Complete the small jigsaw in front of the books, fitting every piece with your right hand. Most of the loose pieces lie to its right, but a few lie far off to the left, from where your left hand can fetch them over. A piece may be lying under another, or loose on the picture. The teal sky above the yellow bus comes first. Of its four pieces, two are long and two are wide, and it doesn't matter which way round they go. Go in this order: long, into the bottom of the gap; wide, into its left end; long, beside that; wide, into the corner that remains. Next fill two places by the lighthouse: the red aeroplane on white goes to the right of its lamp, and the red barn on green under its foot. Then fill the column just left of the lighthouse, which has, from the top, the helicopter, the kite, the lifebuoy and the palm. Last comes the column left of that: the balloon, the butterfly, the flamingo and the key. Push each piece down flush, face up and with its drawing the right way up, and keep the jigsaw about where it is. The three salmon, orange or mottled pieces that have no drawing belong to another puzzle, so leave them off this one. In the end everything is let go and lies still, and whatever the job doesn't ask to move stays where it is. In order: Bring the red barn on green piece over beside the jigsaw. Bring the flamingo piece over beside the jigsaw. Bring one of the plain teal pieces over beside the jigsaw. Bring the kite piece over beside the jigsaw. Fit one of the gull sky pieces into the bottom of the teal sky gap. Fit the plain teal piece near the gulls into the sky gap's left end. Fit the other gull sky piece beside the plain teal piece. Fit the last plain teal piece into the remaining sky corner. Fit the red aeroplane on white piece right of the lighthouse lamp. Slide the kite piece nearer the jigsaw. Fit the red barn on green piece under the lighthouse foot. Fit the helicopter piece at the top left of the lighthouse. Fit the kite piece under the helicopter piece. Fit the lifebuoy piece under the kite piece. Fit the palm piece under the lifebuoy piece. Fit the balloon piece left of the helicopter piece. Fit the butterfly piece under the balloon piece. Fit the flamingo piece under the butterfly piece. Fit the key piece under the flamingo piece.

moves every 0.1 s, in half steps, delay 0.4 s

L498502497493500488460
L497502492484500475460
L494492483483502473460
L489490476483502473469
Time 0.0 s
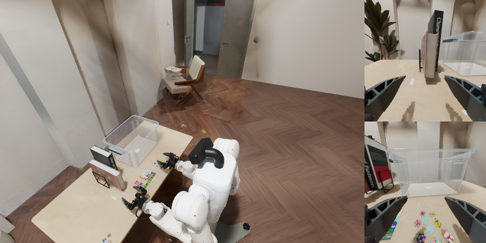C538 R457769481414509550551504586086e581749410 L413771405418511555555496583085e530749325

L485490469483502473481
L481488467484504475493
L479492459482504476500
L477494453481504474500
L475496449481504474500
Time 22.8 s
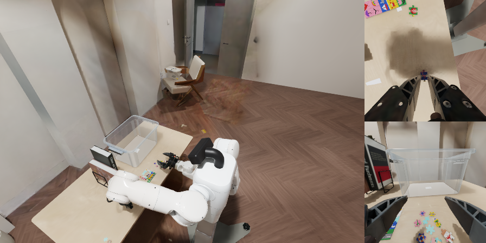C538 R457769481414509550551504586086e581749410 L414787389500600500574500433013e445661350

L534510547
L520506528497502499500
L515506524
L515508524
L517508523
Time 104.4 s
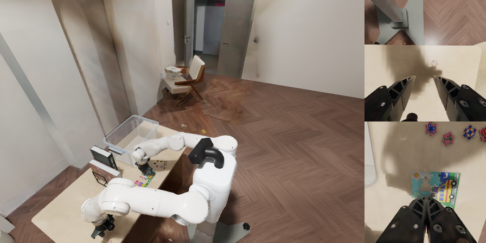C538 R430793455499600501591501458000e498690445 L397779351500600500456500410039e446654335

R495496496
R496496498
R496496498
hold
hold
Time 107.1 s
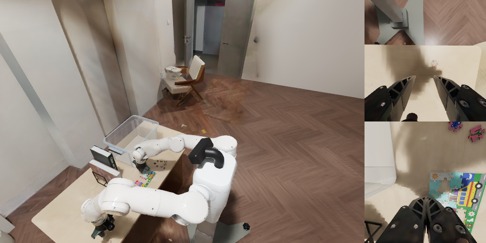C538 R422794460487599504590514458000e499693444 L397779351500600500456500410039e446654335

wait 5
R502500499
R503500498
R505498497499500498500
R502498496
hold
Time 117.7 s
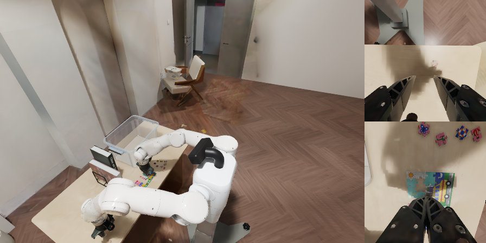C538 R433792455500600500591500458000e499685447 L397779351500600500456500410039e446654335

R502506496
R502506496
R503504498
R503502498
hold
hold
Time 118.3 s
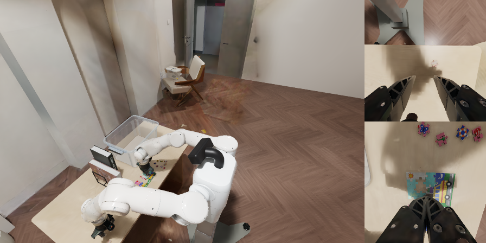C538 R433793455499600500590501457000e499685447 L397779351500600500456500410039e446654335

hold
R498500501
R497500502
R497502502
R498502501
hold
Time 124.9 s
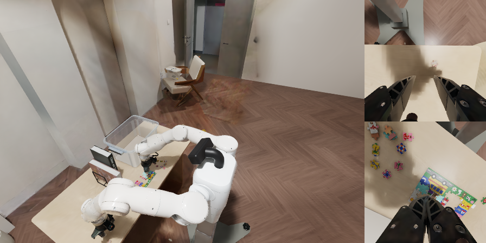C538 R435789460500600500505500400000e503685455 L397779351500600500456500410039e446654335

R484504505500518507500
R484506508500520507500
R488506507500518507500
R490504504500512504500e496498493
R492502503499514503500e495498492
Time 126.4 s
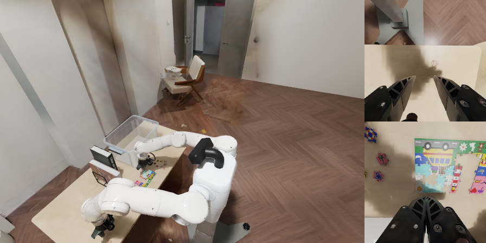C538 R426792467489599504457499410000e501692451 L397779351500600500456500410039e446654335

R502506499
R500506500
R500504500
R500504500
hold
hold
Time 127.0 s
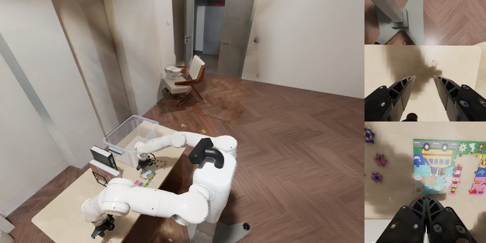C538 R426793466489599504457499410000e501693451 L397779351500600500456500410039e446654335

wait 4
R501500502
R504500500499500498500
R506500498
R504498500
hold
Re498502494
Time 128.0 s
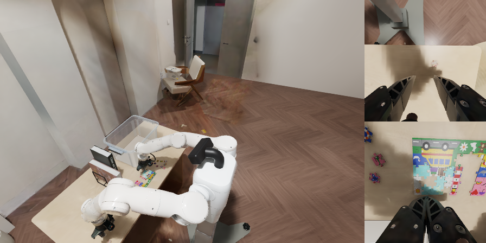C538 R426794466489599504457499410000e501693450 L397779351500600500456500410039e446654335

Re498504494
Re498506494
hold
hold
hold
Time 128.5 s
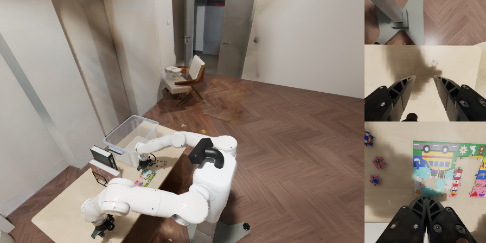C538 R427794466490599503457498410000e502693451 L397779351500600500456500410039e446654335

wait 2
R499492503498500494500
R497484502496500490500
R503486501497486492524
R517490501499470491524
R537486514501462487517
R548482524501462487500
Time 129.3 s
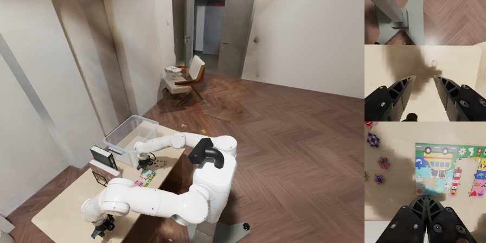C538 R427792467493600502457499410000e501693449 L397779351500600500456500410039e446654335

R560482528502464492500
R565482525502464499500
R573484522502466499500e512410516
R574488520499466498500e513426509
R552494522502478496500
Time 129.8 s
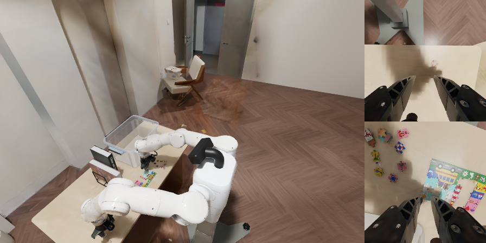C538 R434789468499600500484500401023e500685449 L397779351500600500456500410039e446654335

R550500518501480497500
R555504520500470500500
R547502518499480498500
R537504514499482498500
R535508514500476500500
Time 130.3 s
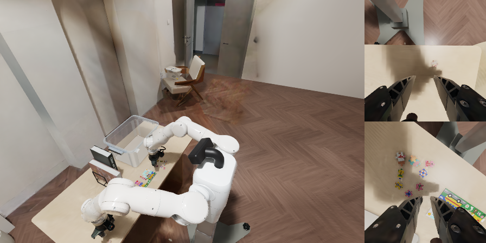C538 R449787473499600500512500401023e503668454 L397779351500600500456500410039e446654335

R540510515501478497500
R521504508499490498500
R516504506499490498500
R517506508500484500500
R520508509500484500500
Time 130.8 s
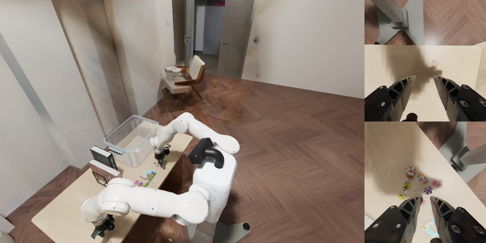C538 R459788477499600500533500406023e506663457 L397779351500600500456500410039e446654335

R517506508500486500500
R513506506499488498500
R512506504499484498500
R511510507500478500500
R513512506502476499500
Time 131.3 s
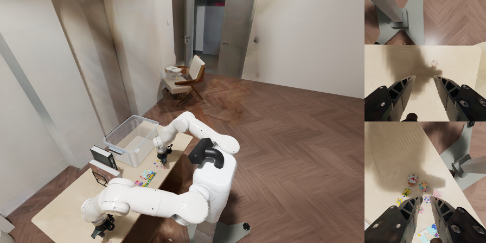C538 R464790479499600500545500411023e507662458 L397779351500600500456500410039e446654335

R511510502501488497500
R505504497
hold
hold
hold
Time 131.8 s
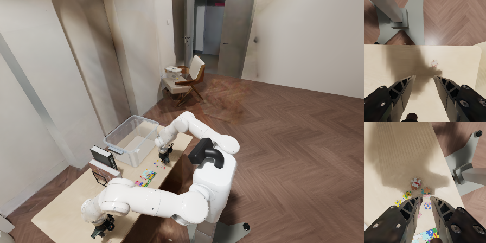C538 R466791481499600500559501419023e507663458 L397779351500600500456500410039e446654335

R502506499
R500510500
R500512500
R500512500
R502508499
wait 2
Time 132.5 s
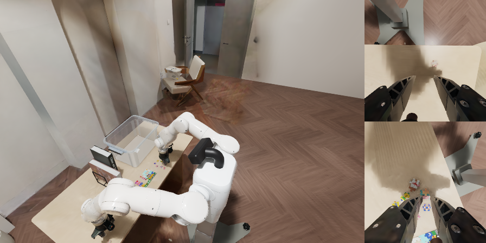C538 R466792481500600500559500419023e507664458 L397779351500600500456500410039e446654335

hold
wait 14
R500500500500498500486
R500500500500498500486
R500500500500500500492
hold
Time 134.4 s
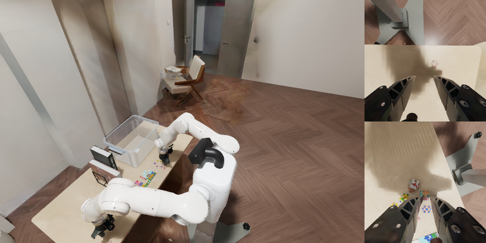C538 R466794481500600500559500419023e506665458 L397779351500600500456500410039e446654335

hold
hold
R500500500500500500507
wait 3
R500492500
R500484500
R502482492
R505486485
R505490482
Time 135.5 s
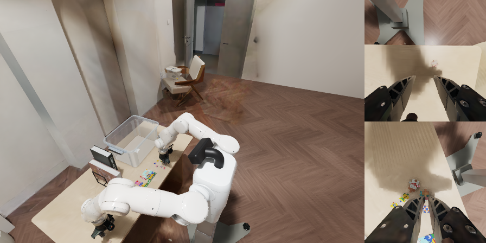C538 R466794481500600500560500420013e506665458 L397779351500600500456500410039e446654335

R500492488
R499494491
R500494488
R502494485
R502494485
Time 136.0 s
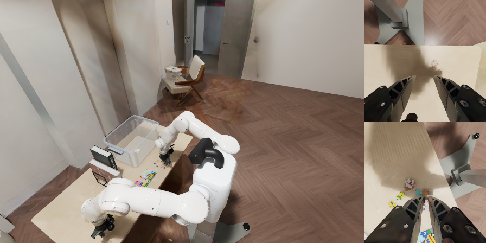C538 R468791479500600500559500420013e507661457 L397779351500600500456500410039e446654335

R501494490
R497494495
R494496499
R494498499
R496498500
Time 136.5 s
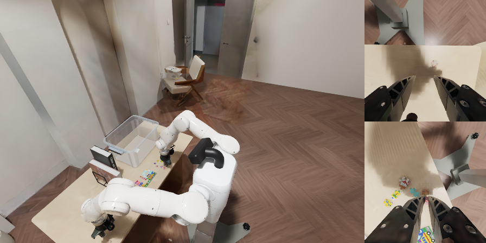C538 R470791476500600500559500420013e507659457 L397779351500600500456500410039e446654335

R496498500
R497498499
R497498499
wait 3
R500504504
R501510509
R506512513
R509514514
R506510510
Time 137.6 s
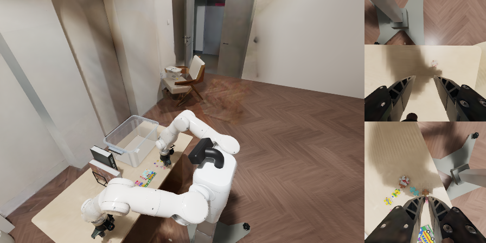C538 R469790475500600500560500420013e507659456 L397779351500600500456500410039e446654335

R506512506
R505514504
R505510504
R503506505
R503502505
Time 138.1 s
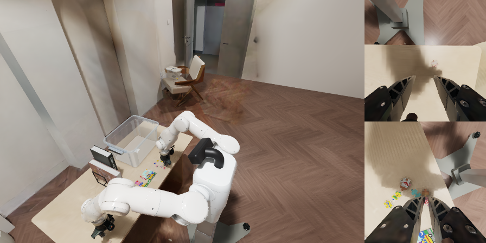C538 R469792477499600500560500420013e507661457 L397779351500600500456500410039e446654335

R505502504
R505502504
R505502504
R502502503
hold
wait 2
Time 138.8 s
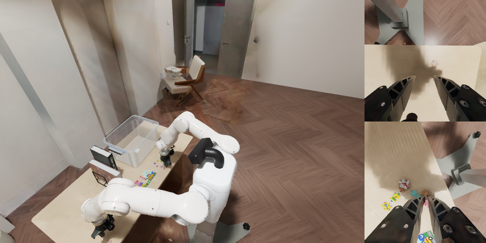C538 R469794477500600500560500420013e507662458 L397779351500600500456500410039e446654335

hold
R501500502500500500514
R501500502500500500505
hold
hold
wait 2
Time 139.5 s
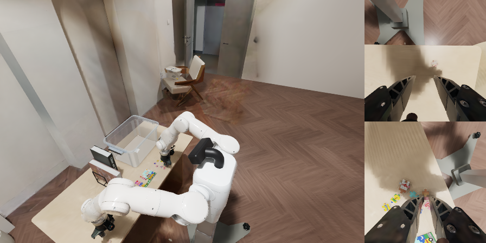C538 R470794478500600500560500420020e507662458 L397779351500600500456500410039e446654335

hold
R501492497
R501484497
R498484501500486500508
R495488503500472500508
R493490504500466500496
R490490506501466502495
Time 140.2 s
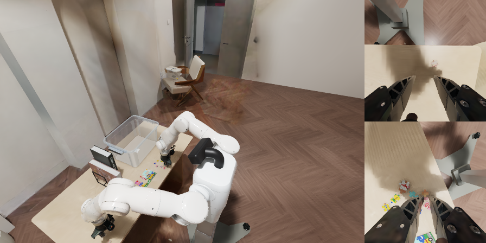C538 R470793477500600500560500420018e507662457 L397779351500600500456500410039e446654335

R489492509501466502500
R491494508500466500500
R489498509502466499500
R491502508502468499500
R492504505500468500500
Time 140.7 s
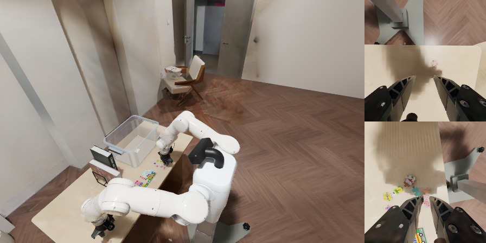C538 R469791478500600499579500438020e506660456 L397779351500600500456500410039e446654335

R494506506500466500500
R495508503501466502500
R495508503501466502500
R497504502500480500500
R497502502
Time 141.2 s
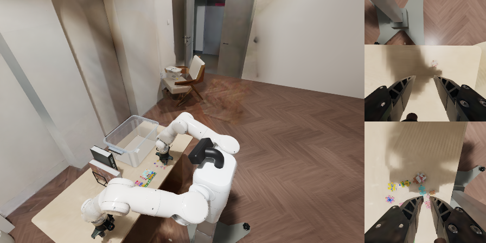C538 R467791480500600499594499466020e505662454 L397779351500600500456500410039e446654335

hold
hold
hold
hold
R497504502
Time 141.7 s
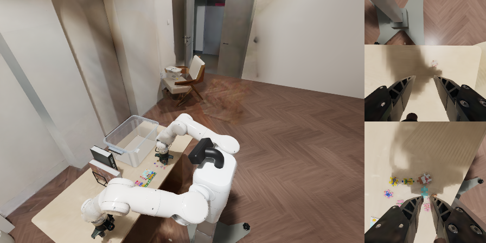C538 R466792480500600500599500483020e504664453 L397779351500600500456500410039e446654335

R496508505
R500510504
R503510501
R501506502
hold
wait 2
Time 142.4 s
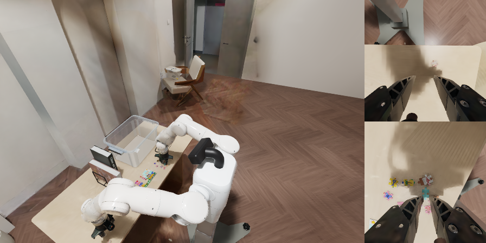C538 R466794481500600500599500484020e503665453 L397779351500600500456500410039e446654335

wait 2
R502502499500500500490
R502502499500500500490
R502502499500500500494
R503502498
R503500498
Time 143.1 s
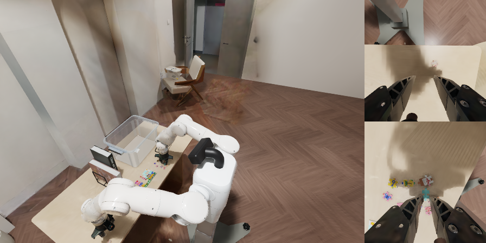C538 R466794481500600500599500484018e503666454 L397779351500600500456500410039e446654335

hold
R503502498501500497506
R502502499
R502500499
hold
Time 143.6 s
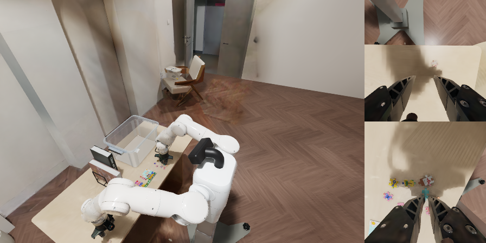C538 R466794481499600500599501484013e503665454 L397779351500600500456500410039e446654335

hold
R499494498
R497486499
R495474492500518500500
R489466483499534503500
R479462471499538503500
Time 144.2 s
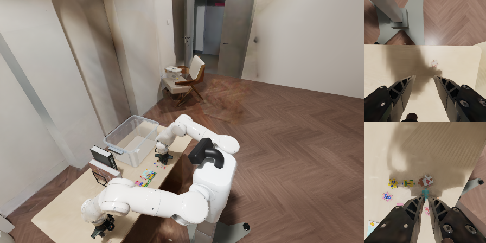C538 R466794481500600500599500484013e503665453 L397779351500600500456500410039e446654335

R472460463499538503500
R454462453499538503500
R447466450501538502500
R461478468499550503500
R480488487499564503500
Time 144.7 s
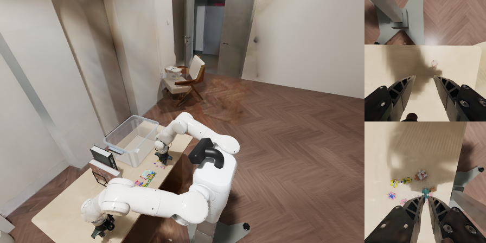C538 R465788477501600500592499460013e504661453 L397779351500600500456500410039e446654335

R489494502501570502500
R489494498499570503500
R492496498499570503500
R493496497498570501500
R471498480498554501500
